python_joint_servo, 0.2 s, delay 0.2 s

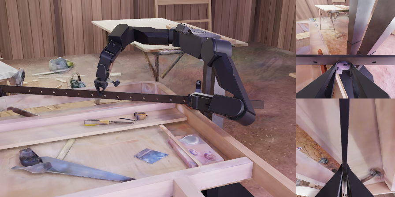R joints -90 34 108 -86 22 71 -12, 499 -233 105, 15 -9 -98, 52 86 0, 5. L joints 12 -56 -66 133 24 -48 -16, 25 72 100, -44 -79 -43, -87 49 -1, 33. Camera 911 1683 785, -33 -88 -34, -94 35 0
right.servo_j([-1.571, 0.586, 1.882, -1.495, 0.376, 1.232, -0.203])
right.gripper.move(0.005)
left.servo_j([0.211, -0.978, -1.148, 2.327, 0.421, -0.839, -0.277])
left.gripper.move(0.033)

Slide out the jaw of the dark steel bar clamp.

right.servo_j([-1.574, 0.588, 1.883, -1.495, 0.374, 1.238, -0.203])
right.gripper.move(0.000)
left.servo_j([0.076, -1.088, -1.158, 2.397, 0.250, -0.798, -0.178])
left.gripper.move(0.029)
